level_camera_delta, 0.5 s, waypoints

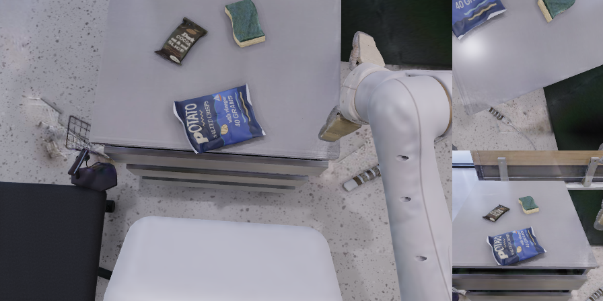R 209 686 271, -13 88 45, 30 -40 87, 181. Camera 917, 0 98 21, 100 0 0

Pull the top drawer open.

R502529476495508510500
